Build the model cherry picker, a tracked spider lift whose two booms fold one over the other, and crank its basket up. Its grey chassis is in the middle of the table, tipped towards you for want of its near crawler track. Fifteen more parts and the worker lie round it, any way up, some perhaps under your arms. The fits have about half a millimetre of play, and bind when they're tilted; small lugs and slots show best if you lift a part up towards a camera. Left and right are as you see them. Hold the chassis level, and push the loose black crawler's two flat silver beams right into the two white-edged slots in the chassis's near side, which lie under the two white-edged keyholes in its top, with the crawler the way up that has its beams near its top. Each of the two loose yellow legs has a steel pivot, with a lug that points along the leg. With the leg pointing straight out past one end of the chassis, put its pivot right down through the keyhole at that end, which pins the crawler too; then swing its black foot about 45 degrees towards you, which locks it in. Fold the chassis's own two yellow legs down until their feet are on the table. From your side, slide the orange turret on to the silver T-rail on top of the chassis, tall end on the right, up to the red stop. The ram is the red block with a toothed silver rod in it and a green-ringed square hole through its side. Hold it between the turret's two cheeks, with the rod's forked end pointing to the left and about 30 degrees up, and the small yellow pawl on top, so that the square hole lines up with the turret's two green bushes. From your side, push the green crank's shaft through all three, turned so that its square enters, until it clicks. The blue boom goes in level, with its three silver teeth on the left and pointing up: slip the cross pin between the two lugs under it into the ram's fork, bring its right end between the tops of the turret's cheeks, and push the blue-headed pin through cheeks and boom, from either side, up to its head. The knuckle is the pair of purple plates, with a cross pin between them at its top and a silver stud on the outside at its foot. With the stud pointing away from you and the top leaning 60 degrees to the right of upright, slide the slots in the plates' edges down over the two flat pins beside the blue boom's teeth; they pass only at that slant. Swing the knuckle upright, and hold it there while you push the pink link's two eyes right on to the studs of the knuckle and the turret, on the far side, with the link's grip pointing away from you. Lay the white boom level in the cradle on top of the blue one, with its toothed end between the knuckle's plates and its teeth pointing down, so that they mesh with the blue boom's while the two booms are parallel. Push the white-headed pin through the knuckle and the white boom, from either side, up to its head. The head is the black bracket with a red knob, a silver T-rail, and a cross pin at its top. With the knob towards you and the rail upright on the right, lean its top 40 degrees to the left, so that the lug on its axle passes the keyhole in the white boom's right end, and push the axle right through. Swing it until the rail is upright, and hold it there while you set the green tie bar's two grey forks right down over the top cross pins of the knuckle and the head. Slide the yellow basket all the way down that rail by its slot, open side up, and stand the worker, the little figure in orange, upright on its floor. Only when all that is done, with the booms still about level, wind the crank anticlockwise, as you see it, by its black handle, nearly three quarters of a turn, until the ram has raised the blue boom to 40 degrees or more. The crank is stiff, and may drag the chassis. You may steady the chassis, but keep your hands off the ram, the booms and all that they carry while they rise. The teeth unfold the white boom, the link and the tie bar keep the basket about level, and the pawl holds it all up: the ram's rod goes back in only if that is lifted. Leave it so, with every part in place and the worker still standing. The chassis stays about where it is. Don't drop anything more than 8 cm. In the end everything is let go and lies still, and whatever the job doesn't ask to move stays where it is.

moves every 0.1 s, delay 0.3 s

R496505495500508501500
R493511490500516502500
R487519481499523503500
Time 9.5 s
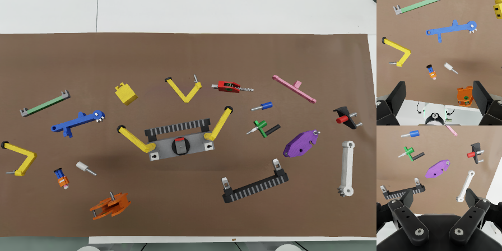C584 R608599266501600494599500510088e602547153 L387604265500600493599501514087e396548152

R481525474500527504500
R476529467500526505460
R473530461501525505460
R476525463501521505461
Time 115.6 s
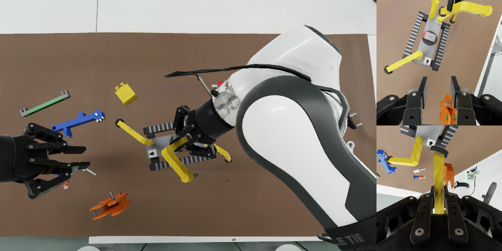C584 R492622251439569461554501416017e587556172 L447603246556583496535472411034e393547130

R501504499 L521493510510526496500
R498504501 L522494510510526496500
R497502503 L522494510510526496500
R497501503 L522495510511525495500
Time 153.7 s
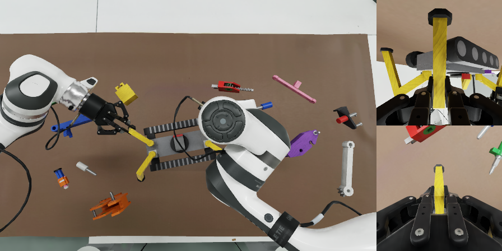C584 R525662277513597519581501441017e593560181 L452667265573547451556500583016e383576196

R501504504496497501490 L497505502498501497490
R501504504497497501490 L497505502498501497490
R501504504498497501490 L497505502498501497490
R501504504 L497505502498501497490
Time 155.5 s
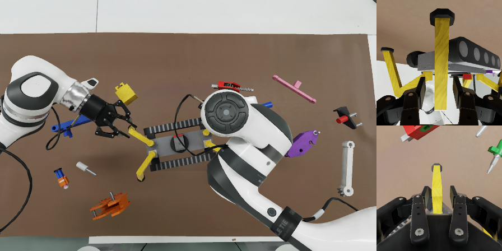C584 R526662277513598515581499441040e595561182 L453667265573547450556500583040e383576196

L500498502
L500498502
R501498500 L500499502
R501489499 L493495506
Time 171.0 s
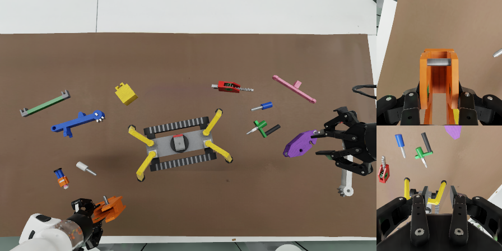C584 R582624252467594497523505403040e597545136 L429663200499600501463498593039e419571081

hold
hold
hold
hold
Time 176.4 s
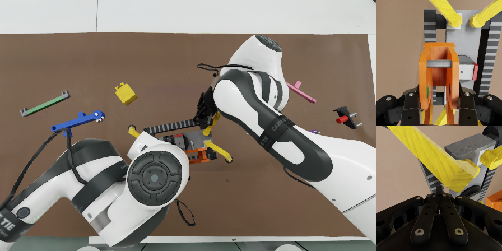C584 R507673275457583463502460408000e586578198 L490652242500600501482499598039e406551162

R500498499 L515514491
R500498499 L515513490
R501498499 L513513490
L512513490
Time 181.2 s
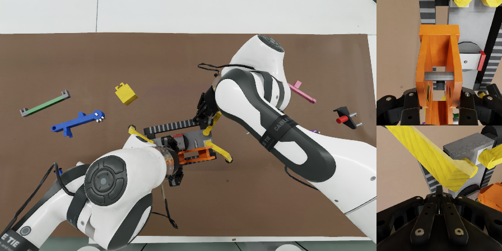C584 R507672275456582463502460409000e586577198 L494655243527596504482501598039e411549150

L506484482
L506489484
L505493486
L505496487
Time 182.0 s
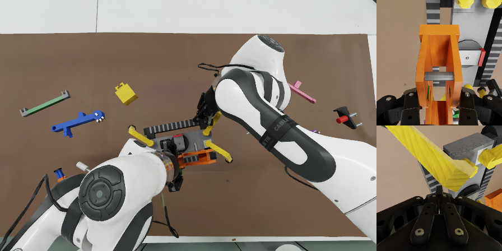C584 R507672275456582463502460409000e586577198 L494651240526596504481501598039e414549143

L498500495
L496502498
L497503500
L499502501
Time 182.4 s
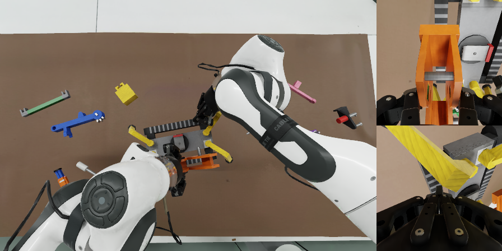C584 R507672275456582463502460409000e586577198 L496650237526596504482501598039e415549141

L501502501
L502501501
L502501501
L502501501
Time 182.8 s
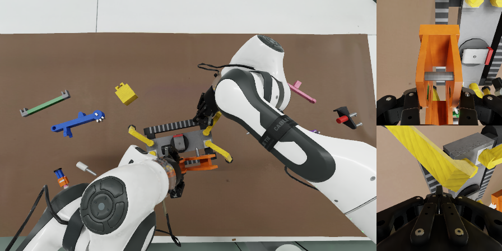C584 R507672275456582463502460409000e586577198 L495650237525597505481500598039e416549139

L502501501
L502501501
L502501501
L502501501
L502501501
L502501501
L502500501
L502500502
L502499502
L502499502
L501498502
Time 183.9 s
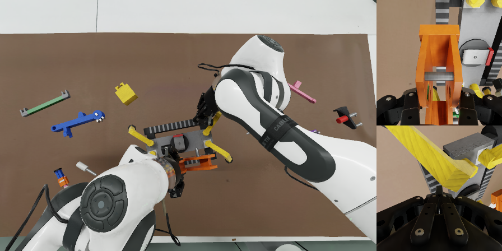C584 R507672275456582463502460409000e586577198 L495651237526597504482501598039e416549139

L501498501
L501498501
hold
hold
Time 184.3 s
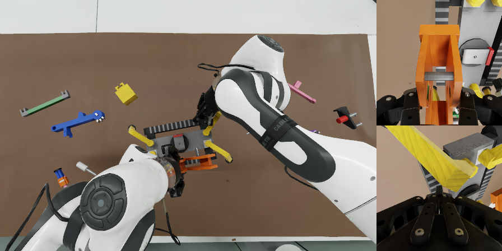C584 R507672275456582463502460409000e586577198 L495651237526596504482501598039e416549140

hold
hold
hold
L501501500501500496490
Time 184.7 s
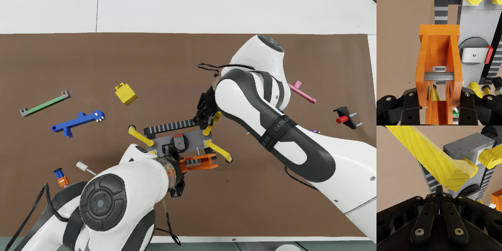C584 R507672275456582463502460408000e586577198 L496650237526596505482500598039e415549140

L502502500502500491490
L502503500503500487490
L499505499503499486490
L497505498504499486490
L497504497504498486490
L497503497505498486490
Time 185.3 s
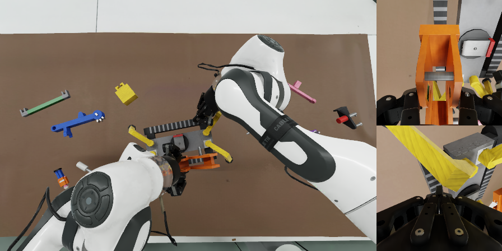C584 R507672275456582463502460408000e586577198 L498650238538593505483502599039e415549140

L497502497505498486490
L496501498505498486490
L496500498505498487490
L496503499504498489490
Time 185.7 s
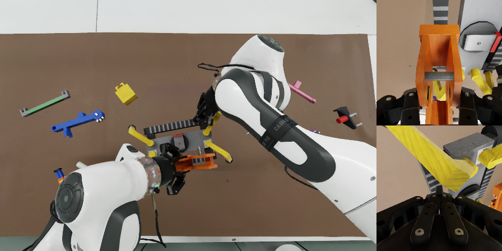C584 R507672275456582463502460408000e586577198 L499651238552585507483502599039e413548139

L496506500504498491490
L496508501503498495490
L496509502501498497490
L497508502
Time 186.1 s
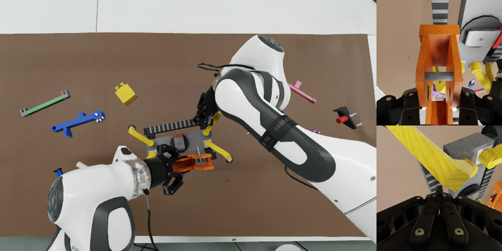C584 R507672275456582463502460408000e586577198 L499652238563577510483501599039e412548140

L498508503
L498508504
L499507504
L500504503
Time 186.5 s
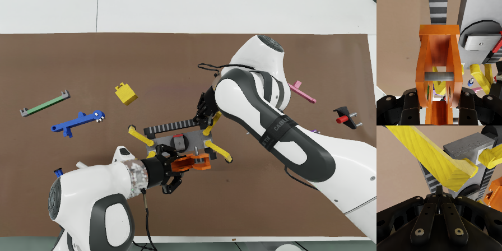C584 R507672275456582463502460409000e586577198 L498655239564576511483500599039e412548141

L500501502
L501499502
L501497502
L501498501
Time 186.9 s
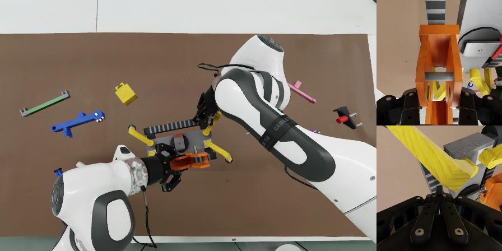C584 R507672275456582463502460408000e586577198 L497657239564576510483501599039e411548144

hold
hold
hold
hold
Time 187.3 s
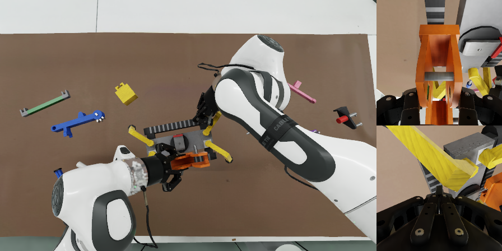C584 R507672275456582463502460408000e586577198 L498657240565575512482500598039e411548144

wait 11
L499501501
L499501502
L499501504
L499502506501501500490
L499502507
L499503508
L500503507
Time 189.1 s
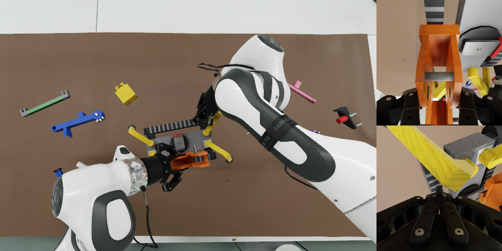C584 R507672275456582463502460408000e586577198 L498657240565575512482500598039e411548144

L501502506
L501501505
L502500505
L502499505
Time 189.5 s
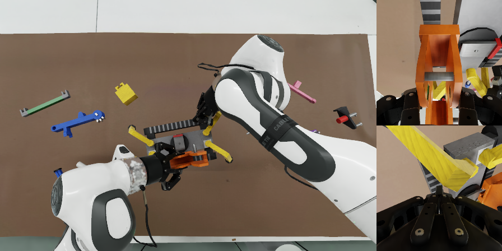C584 R506672275456582463502460408000e586577198 L497657241565575512482499598039e411548145

L502499505
L501499505
L500500504
L500501503
L499501501
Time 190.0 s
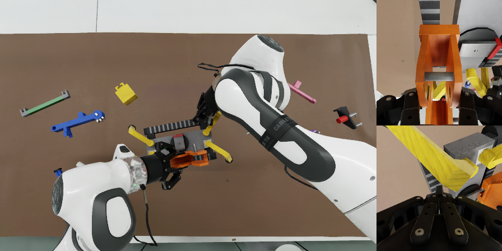C584 R506672275456582463502460408000e586577198 L498657241565575512482499598039e411548146

hold
hold
hold
hold
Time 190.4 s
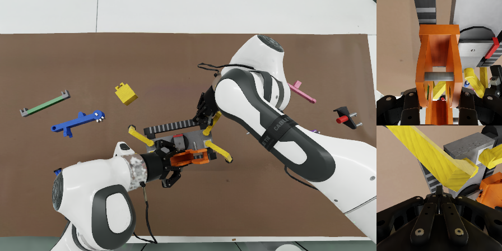C584 R506672275456582463502460408000e586577198 L498657242565575512482500598039e411548147

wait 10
R500503499 L499499501
R501505497 L499499503
R501506497 L498499505
R501506497 L499499506
R501506498 L499499507
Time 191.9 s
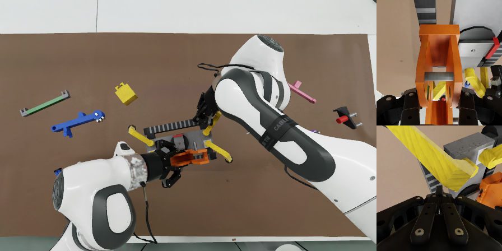C584 R506672275456582463502460409000e586577198 L498658242565575512483499599039e411548147

R501506498 L500499508
R501506498 L501499507
R501506499 L501499507
R501509499 L500500507
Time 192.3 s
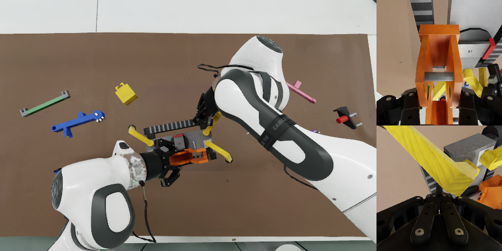C584 R507673274456582462502459409000e586578198 L497658243565575512483499599039e411548147

R501511499 L500500507
R501514500 L500500507
R501515500 L500500507
R501516500 L500500506
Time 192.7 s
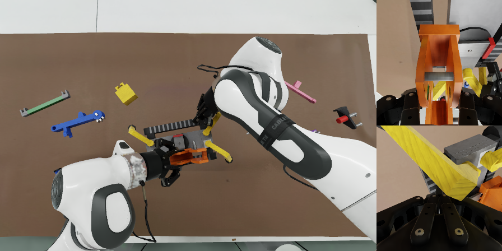C584 R507674274457582462502458409000e586578199 L497657243564575512483499599039e410548148

R501519500 L500500504
R501522500 L500500502
R501525500
R501525500
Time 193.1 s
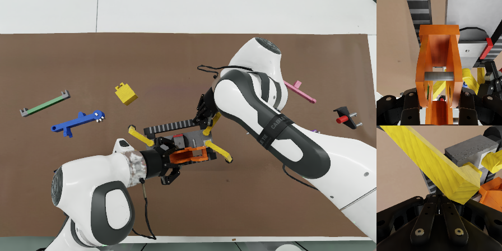C584 R507675274456581462502458409000e586578199 L497657245565575512482500598039e410549149

R501525500
R501525500
R501525500
R501525500
R501525500
R501525500
R501525500
R501525500
R501525500
R501525500
R501525500 L499499501501499500490
R501525500 L498499504
R501525500 L498498506503498500490
R501525500 L497498508504499501490
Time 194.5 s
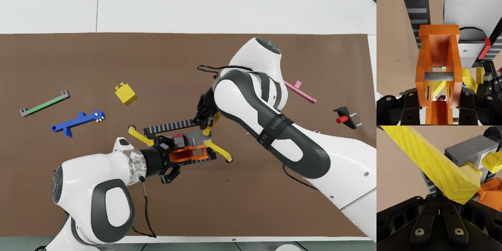C584 R507675274456581462503459409000e586578199 L497658245565575512482500598039e410549150

R501525500 L495496510505500501490
R501525500 L494495511504501501490
R501525500 L492493514503501500490
R501525500 L490492516502500499490
